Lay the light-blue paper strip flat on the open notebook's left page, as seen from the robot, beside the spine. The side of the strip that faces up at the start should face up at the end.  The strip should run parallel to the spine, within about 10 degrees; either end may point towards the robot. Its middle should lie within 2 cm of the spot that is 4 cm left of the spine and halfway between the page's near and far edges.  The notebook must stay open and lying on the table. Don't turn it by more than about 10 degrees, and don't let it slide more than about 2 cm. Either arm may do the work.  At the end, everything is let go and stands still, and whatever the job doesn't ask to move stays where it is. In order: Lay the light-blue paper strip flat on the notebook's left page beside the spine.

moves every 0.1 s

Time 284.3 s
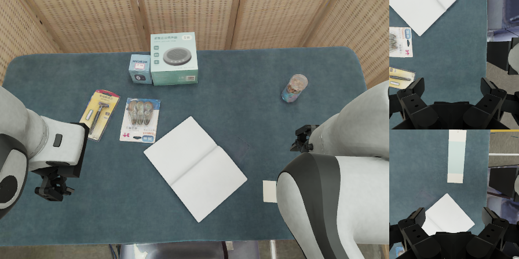C568 R557641279499600502499502400085e556558159 L434644279502600497497497400085e430558162

R504506500500500500494
R508511500500500500494
R518526500500501500495
R525536500
R529546500
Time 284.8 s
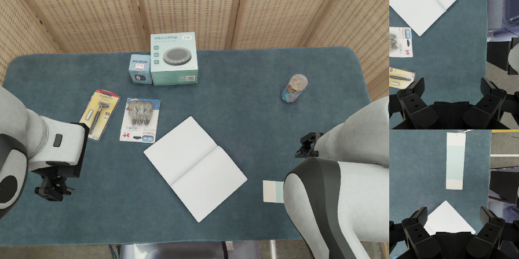C568 R564652278499600502498502400079e556557162 L434644279502600497497497400085e430558162

R529548500500501499500
R528550500
R528552500
R525553501500501500500
R523553501
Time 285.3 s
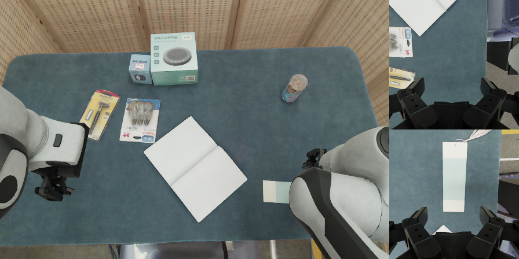C568 R578678278499600501496501400079e558552180 L434644279502600497497497400085e430558162

R520554502499501499500
R518555501
R514553501
R511551501500501500500
R505542502
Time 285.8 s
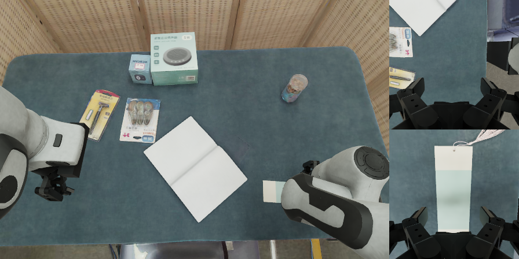C568 R585703277500600499494499400079e562552209 L434644279502600497497497400085e430558162

R503534503
R501520503
R500512502
R500504502
hold
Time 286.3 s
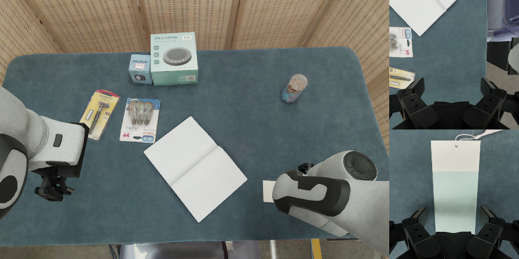C568 R585714278500600499494499400079e563556224 L434644279502600497497497400085e430558162

hold
hold
R500503499
R500506498
R499507498
R499507499
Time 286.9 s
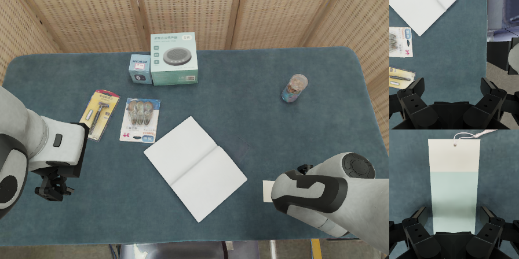C568 R585716277500600499494499400079e564557225 L434644279502600497497497400085e430558162

R499506500
R500505499
R501504500
R500502501
R500503501
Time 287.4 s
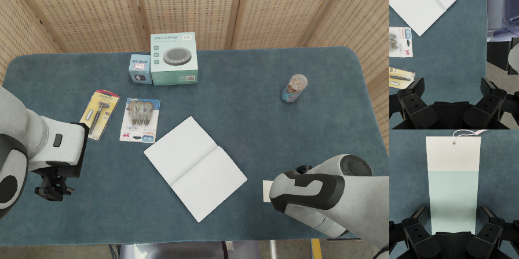C568 R585717277500600499494499400079e564558227 L434644279502600497497497400085e430558162

R500504501
R500504500
R500500500
hold
R500499500
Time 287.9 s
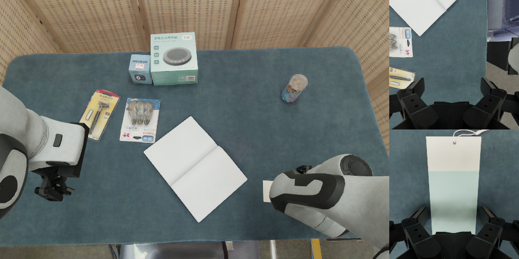C568 R585717277500600500494500400079e564558227 L434644279502600497497497400085e430558162

hold
hold
hold
R500499499500500500494
R500498499500500500494
R499498499500500500493
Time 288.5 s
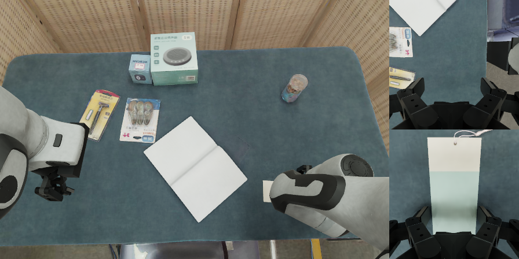C568 R585716277500600500494500400072e564557227 L434644279502600497497497400085e430558162

hold
R500499500500500500495
hold
R500499499500500500494
hold
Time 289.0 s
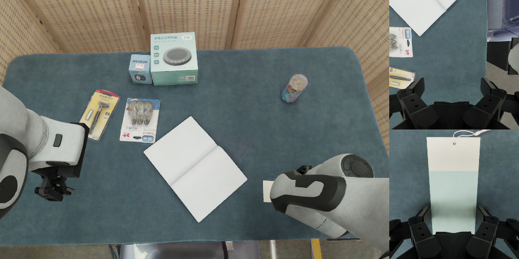C568 R585716277500600500494500400066e564557226 L434644279502600497497497400085e430558162

hold
hold
hold
hold
R498493501500500500460
R496486502500500500460
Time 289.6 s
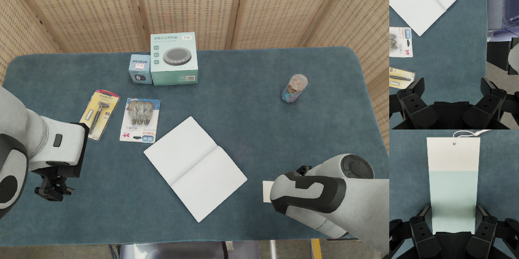C568 R585715277500600500494500400065e563556224 L434644279502600497497497400085e430558162

R480474508500497500460
R466469513500495500490
R450473518500491500490
R445480520500487500490
R442487522500485500490
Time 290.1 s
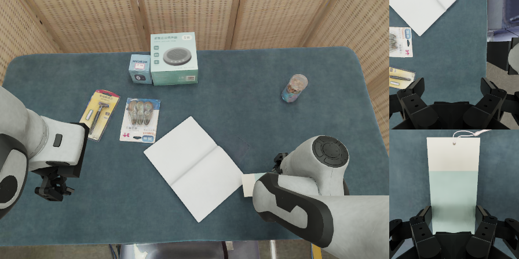C568 R563703284500600500511500401065e558552213 L434644279502600497497497400085e430558162

R441489524500485500490
R442492524499485500490
R442496524499485501490
R441500525500485501490
R441501525500485501490
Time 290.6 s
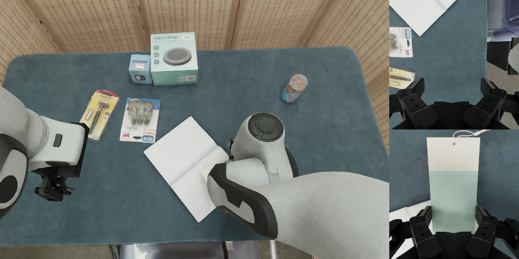C568 R532701295500600500540500408065e550554219 L434644279502600497497497400085e430558162

R441504524499485500490
R442505525499484500490
R443511525500485500490
R444514523500485500490
R456519519500489500490
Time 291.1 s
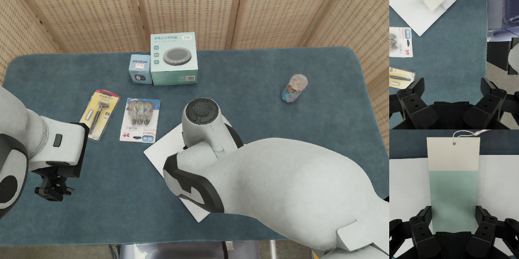C568 R502706305500600499563499423065e541562232 L434644279502600497497497400085e430558162

R466521516500493500490
R484517510
R491513506
R498506503
R499503503
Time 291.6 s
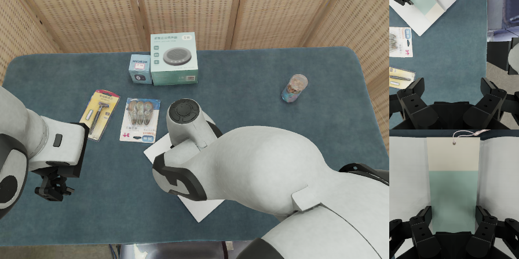C568 R495714308501600499567499426065e536568240 L434644279502600497497497400085e430558162

R499501502
R499499502
R499499502
R499499502
R499499502
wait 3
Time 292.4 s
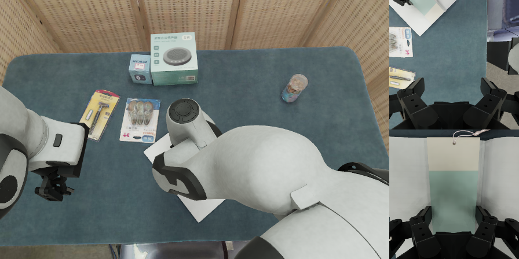C568 R495714309500600500567499425065e536568240 L434644279502600497497497400085e430558162

R500500500500500500514
R500500500500500500511
R500495500500500500513
R500491500500500500508
R500475499500500500509
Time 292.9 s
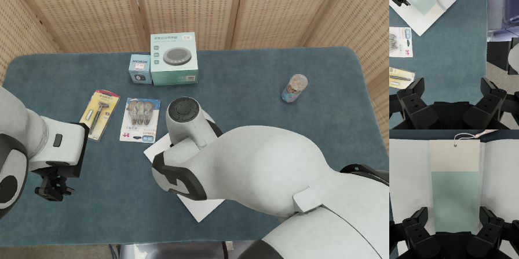C568 R495711309500600500567500425079e537566238 L434644279502600497497497400085e430558162

R501463498499500500507
R501449497499500500505
R501445497
R500456497
R500469497
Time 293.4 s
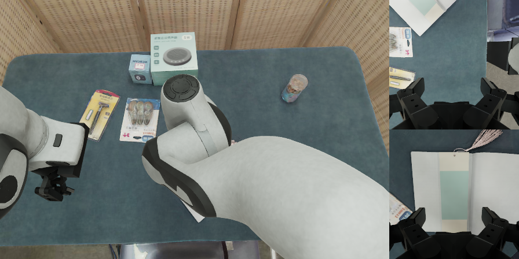C568 R494688309501600500566500425085e542558225 L434644279502600497497497400085e430558162

R501489498
R501498499
hold
hold
hold
hold
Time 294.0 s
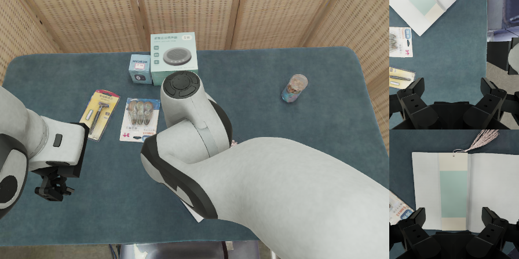C568 R495686309501600500567499425085e542557224 L434644279502600497497497400085e430558162

hold
hold
hold
hold
hold
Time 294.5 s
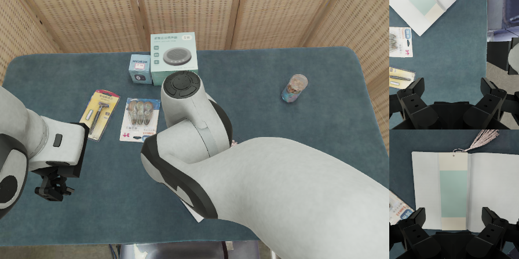C568 R495686309501600499567499425085e542557224 L434644279502600497497497400085e430558162

hold
hold
hold
hold
hold
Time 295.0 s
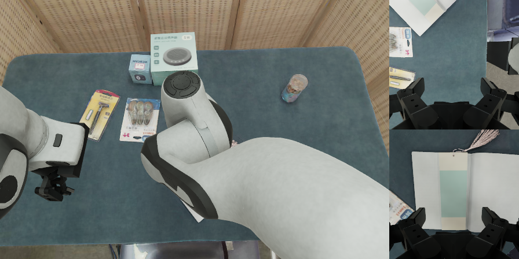C568 R495686309501600499567499425085e542557224 L434644279502600497497497400085e430558162

done
